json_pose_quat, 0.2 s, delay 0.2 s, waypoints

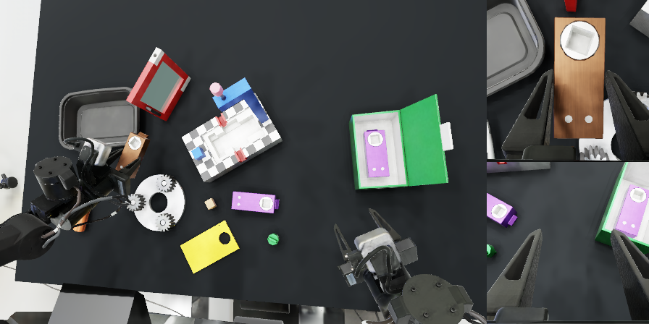R 261 -258 176, 74 35 -58, 43 -90 0, 55. L 382 211 100, 65 -20 -74, -40 -91 -10, 40. Camera 299 -196 730, 11 22 -97, 2 -97 -22
{"right": {"position": [0.261, -0.258, 0.176], "rotation": [0.102, -0.866, -0.196, -0.448], "gripper": 0.055}, "left": {"position": [0.382, 0.211, 0.100], "rotation": [0.026, 0.908, -0.208, 0.362], "gripper": 0.040}}

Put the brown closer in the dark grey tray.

{"right": {"rotation": [0.103, -0.865, -0.196, -0.451], "gripper": 0.056}, "left": {"position": [0.454, 0.288, 0.103], "rotation": [-0.004, 0.932, -0.024, 0.362], "gripper": 0.000}}
